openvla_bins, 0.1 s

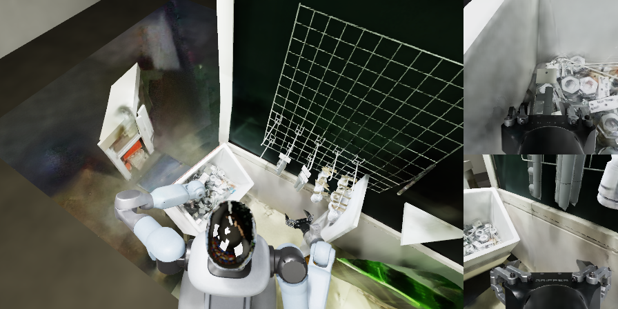R 334 305 1293, -18 -39 90, 98 -16 13, 104. L -195 154 1581, -2 -12 99, 79 60 8, 56. Camera 1821, 1 -51 -86

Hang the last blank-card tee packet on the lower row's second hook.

128 128 128 128 128 128 255 127 128 130 128 128 128 139
